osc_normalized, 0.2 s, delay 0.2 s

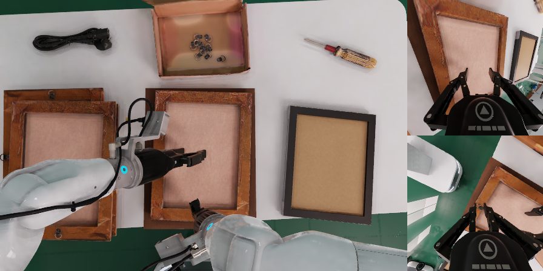R 294 -4 68, -9 14 -99, 89 46 -1, 22. L 460 12 50, 15 -50 -85, -8 -87 49, 60. Camera 447 -6 856, 7 -1 -100, 0 -100 1

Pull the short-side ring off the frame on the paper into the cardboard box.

[0.243, -0.180, 0.026, 0.124, -0.030, -0.321, 1.00, -0.003, 0.032, 0.084, 0.041, 0.000, -0.005, -0.16]
